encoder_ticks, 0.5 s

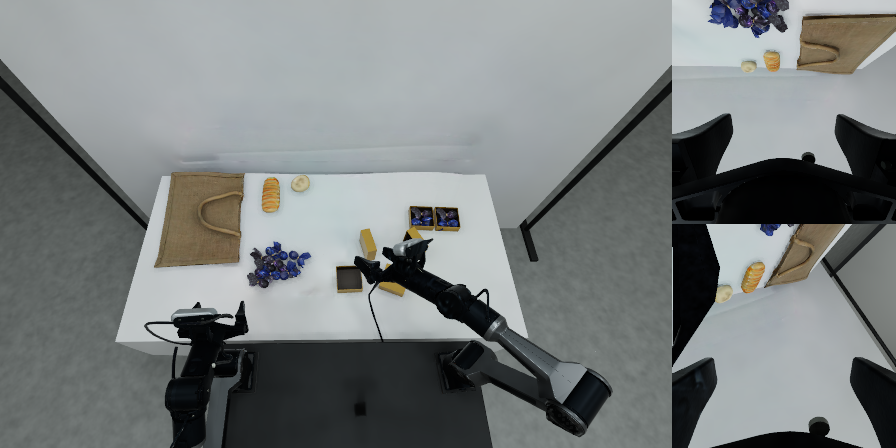R joints 37 57 -38 38 11 -5, 229 -64 344, 61 69 -39, -47 71 53, 100. L joints -1 1 -28 3 62 -2, 115 311 300, 86 3 -51, -4 100 -1, 100. Camera -116 29 1141, 48 0 -88, 0 -100 0
2464,2701,1621,2475,2170,1995,100,2040,2061,1728,2077,2758,2031,100

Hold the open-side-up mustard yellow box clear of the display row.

2550,2887,1585,2570,2011,1984,100,2040,2061,1728,2077,2758,2031,100
